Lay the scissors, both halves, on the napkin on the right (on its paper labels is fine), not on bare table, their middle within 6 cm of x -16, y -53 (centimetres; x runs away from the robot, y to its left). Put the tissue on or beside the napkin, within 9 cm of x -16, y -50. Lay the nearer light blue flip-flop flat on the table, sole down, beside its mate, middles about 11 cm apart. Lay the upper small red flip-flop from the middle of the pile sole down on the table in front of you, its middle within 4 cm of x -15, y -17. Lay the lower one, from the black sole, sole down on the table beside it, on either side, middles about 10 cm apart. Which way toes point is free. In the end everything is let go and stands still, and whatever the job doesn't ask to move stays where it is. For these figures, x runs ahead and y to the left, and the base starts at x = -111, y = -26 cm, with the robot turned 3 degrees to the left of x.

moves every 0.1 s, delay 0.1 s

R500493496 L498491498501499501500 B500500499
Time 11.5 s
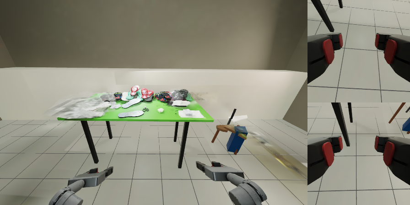C525 R608699389504568574600498496106e612639240 L399719392501569572600497501106e392641242 E500524

R502484494 L494480495502497502500
R501473488e522496499 L490467492504495503500
R501466484e529494499 L488459488505494503500
R502462481 L486453486506493504500
R502460480 L486450486506492504500
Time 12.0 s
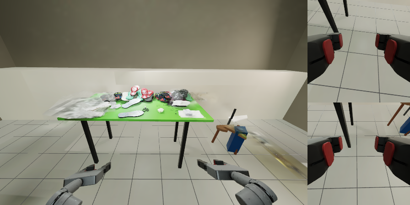C525 R607683382504567574600499496106e619638239 L396699389492563578600501510106e398642236 E500524

R501459480e524492506 L486450486506492504500e509499484
R501459480e528490509 L485450486506492504500e501500487
R502464481500499500500 L485454487505493504500
R502466484 L487458488505494503500
R501475487 L491469491504496503500e488483490
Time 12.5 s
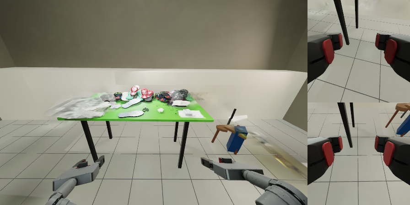C525 R606664372502567575600500497106e625634240 L390675382478553582597503524106e403639229 E500524

R502480491e506477492 L492475493502497503500e483479493
R502483493e491481487 L493478495502497502500
R502482493 L492478495502497502500
R500482493 L494478494502497502500
R501482493 L494477494503497502500e490474493
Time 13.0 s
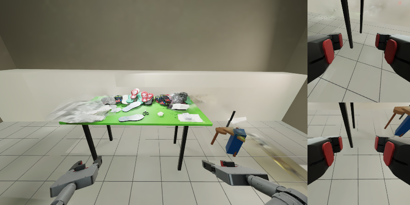C524 R606666369501567574600500498106e620636236 L387674378471550582595504531106e403639223 E500524

R501482493 L494478495503497502500e485474494
R500482493 L493477495502498503500
R500482492 L494477495502498503500
R500482493 L494478495502497502500
R500482493 L494478495503497502500e494474497
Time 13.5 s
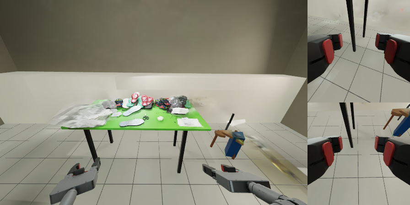C524 R607673366501567574600500498106e610640229 L386679376466545582593505536106e403640221 E500524

R500482492 L494478495503497502500e490474498
R501482492 L494478495502498503500
R501482492 L494477495502497502500
R500481493 L494477495502497502500
R500481493e517469485 L494477495502497502500
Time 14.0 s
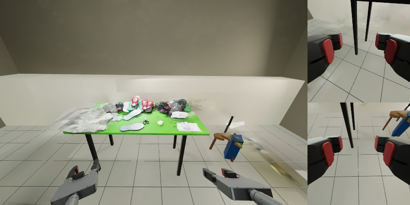C524 R600671363501567574600500499106e605631221 L377674374459541582590505542106e396633220 E500524

R500482493e524468485 L494478495502498502500e493475501
R501483492 L495478495503498502500e491475502
R501482493 L494477495503497503500
R501482493e523468488 L495477495502497503500
R501483493e529467489 L494477496502497502500
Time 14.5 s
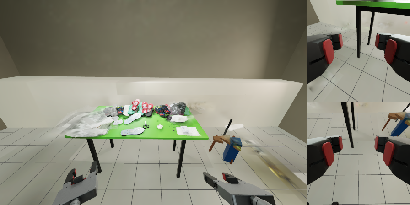C524 R605682355501567574600500498106e615636210 L380684368455536581588505547106e399641217 E500524

R501483493 L494477496502497502500
R501482493501499500500 L495477495502498502500e495480503
R500483493e522469491 L494478495503498502500e494480503
R501483493e525469495 L494478495503497502500
R503483493 L495478495502497502500
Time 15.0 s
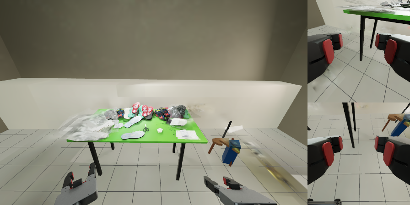C524 R603681354501567575600500498106e621628208 L375682369450532580586505551106e397637222 E500524

R501483493 L495477496502497502500
R501483493 L495477496502497502500
R501483494e510472495 L495477495502497502500e496480506
R501483494e511472496 L495477495502498502500e494480506
R501482493 L494477496503498502500
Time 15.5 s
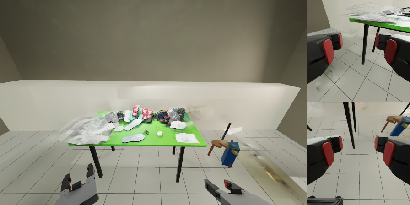C523 R603682351500566575600501499106e625624204 L373680365445529578582505557106e399637223 E500524

R501483493 L495478496503497502500
R501483494 L495478495502497502500
R501483494 L495477495502497502500
R501483493 L495478495502497502500
R501483493 L495478496502497502500e497481508
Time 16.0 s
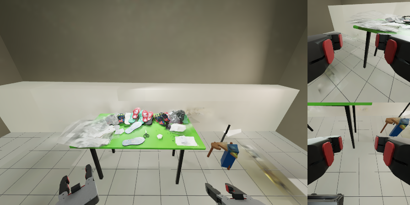C524 R597683345500567575600500499106e620621198 L366679363440524577579504561106e394637224 E500524

R501486495 L496482497502498502500e495486508
R501490497 L496486498
R501495500 L498493499
R501498501 L499497500
R502499502e506499503
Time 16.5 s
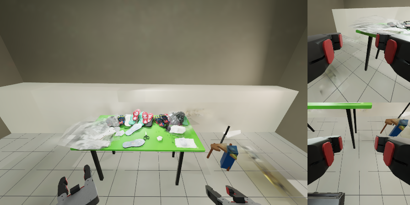C524 R602686342500566575600500500106e626621195 L370682360438522575578504563106e400639225 E500524

R502499502e506499503
R503499502
R502500502
hold
hold
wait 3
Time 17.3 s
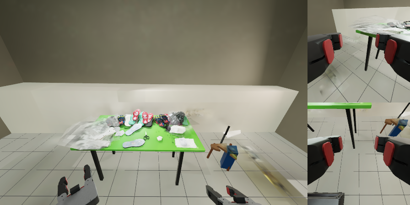C524 R603686342500566575600500499106e628621195 L370681360438522575578504563106e400639226 E500524

B505498495
B509496490
B514494486
B517492482
B519491480
B519491480
B519491480
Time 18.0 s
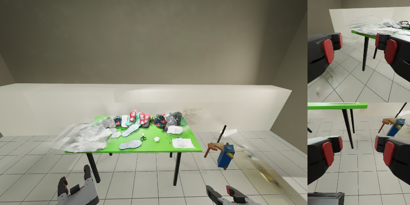C524 R604689343501567575600500498106e627624196 L372684364439522576578504562106e400642228 E500524

B519491480
B519491479
B519491479
B519491479
B519491479
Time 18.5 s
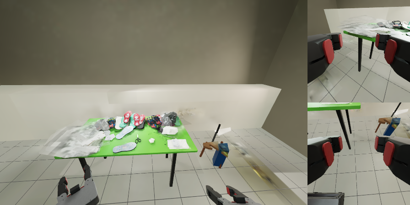C524 R604693344502567575600500498106e625627197 L371688367439522577579504561106e398646231 E500524

B519491479
B519491479
B519491479
B519491479
B519491480
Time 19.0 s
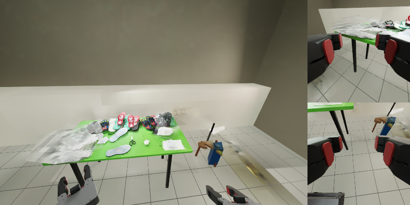C524 R605685343502567575600500497106e626619195 L373680366439522577579504561106e400638229 E500524

B519491480
B519491480
B519491479
B519491479
B519491479
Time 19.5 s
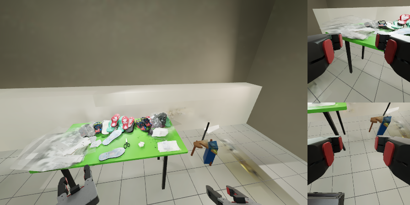C524 R603688343501567575600500498106e625623196 L371683365439522576579504562106e398641229 E500524

B519491479
B519491479
B519491479
B519491479
B519491479
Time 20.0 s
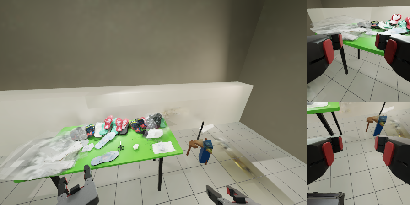C524 R605691344501567575600500498106e627626197 L373686366439522576579504562106e400644230 E500524

B519491479
B520491479
B520491480
B520491480
B519491480
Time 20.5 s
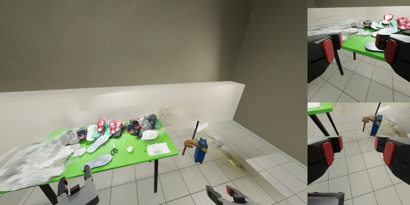C524 R605689343501567575600500499106e628624196 L373685363439522576578504562106e401642227 E500524

B519492479
B519492479
B519492479
B519491479
B519491479
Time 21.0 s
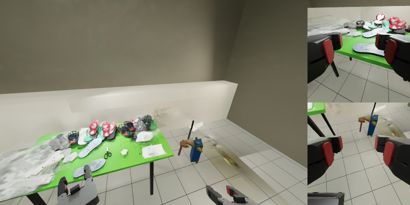C524 R606687343501567575600500498106e628622196 L373682365439522576579504562106e401640229 E500524

B519491479
B519491479
B520491480
B520492479
B520492480
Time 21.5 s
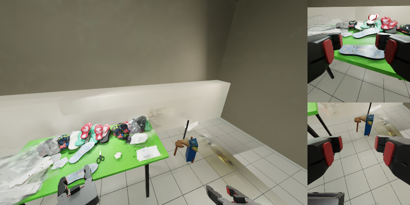C524 R604688343502567575600500497106e624623195 L372684367440522577579504561106e398641231 E500524

B519492479
B519491479
B519491479
B519491479
B519492479
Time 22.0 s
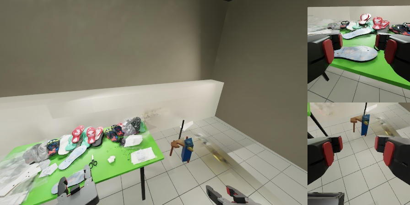C524 R604687341501567575600500498106e626621193 L371682362439522576579504562106e399640226 E500524

B519492479
B519492479
B520492480
B520491480
B520491479
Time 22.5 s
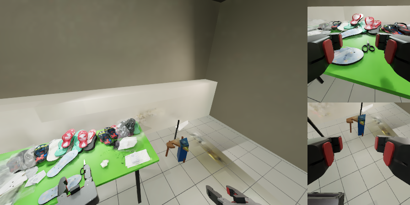C524 R602684338502567575600500497106e623619190 L370680362440522577579504561106e397637225 E500524

B520491479
B519492479
B519492479
B519492479
B519492479
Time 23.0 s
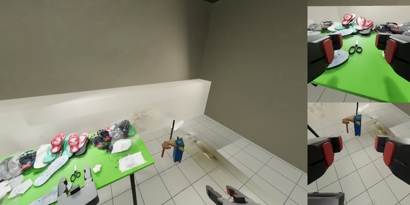C524 R605688342501567575600500499106e628622195 L372683362438522576578504562106e401641226 E500524

B519492479
B519492480
B519492480
B520492479
B520491479
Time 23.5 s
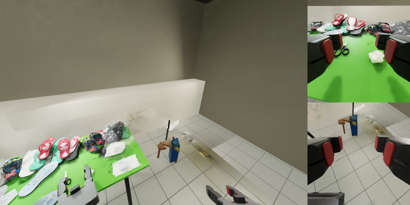C523 R603689343502567575600500497106e625623195 L371684365439522577579504561106e398642229 E500524

B520491479
B515494484
B510496490
B506498494
hold
